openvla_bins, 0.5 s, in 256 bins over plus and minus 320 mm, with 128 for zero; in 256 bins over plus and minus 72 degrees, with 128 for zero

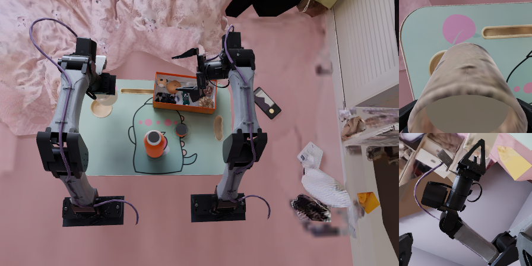R -67 -184 916, -98 6 17, 10 95 28, 89. L -346 -154 1039, -4 11 99, 100 3 4, 78. Camera 1164, 13 -23 -96

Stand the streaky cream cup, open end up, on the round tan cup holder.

128 128 128 128 128 128 255 125 130 136 127 127 128 104
